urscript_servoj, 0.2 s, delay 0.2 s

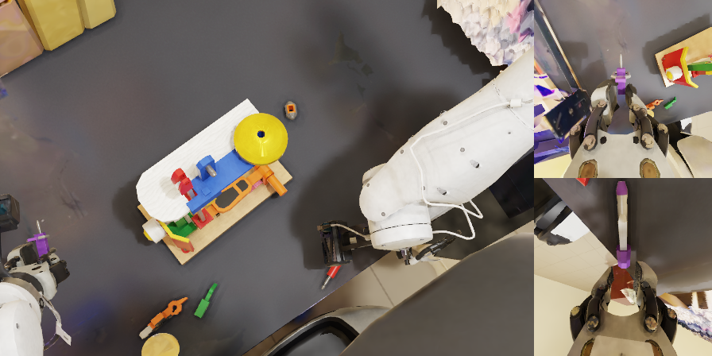R joints 24 -56 -58 -123 1 20 55, 225 -234 37, -9 -20 -98, 90 -44 1, 36. L joints -50 -53 73 -110 -42 11 -10, 476 247 177, 47 -17 -87, -34 -94 0, 12. Camera 208 46 1001, 22 -15 -96, -56 -83 0
servoj([0.4164, -0.9755, -1.0080, -2.1546, 0.0173, 0.3526, 0.9530]) # right
rq_move(179) # right
servoj([-0.8772, -0.9329, 1.2748, -1.9135, -0.7254, 0.1888, -0.1698]) # left
rq_move(230) # left

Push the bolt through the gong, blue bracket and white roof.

servoj([0.3883, -0.9840, -1.0174, -2.1346, 0.0027, 0.3570, 0.9353]) # right
rq_move(181) # right
rq_move(255) # left
